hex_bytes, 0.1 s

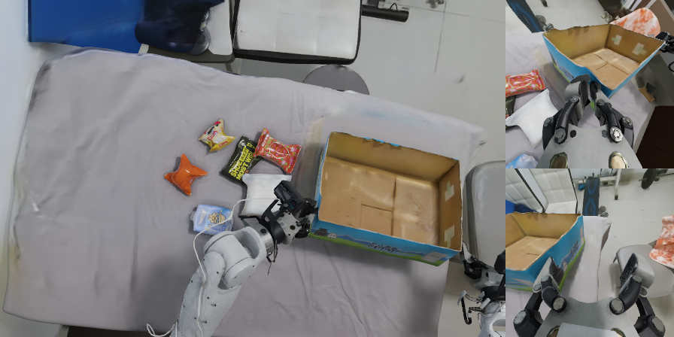R 554 1137 -125, 5 46 89, 99 9 -11, 117. L 148 1128 -47, 79 46 41, 59 -41 -69, 0. Camera 1334, 0 100 4, 100 0 0

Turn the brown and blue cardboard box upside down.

8518067CD7FA71081C00084C8417DB82674C751FFF
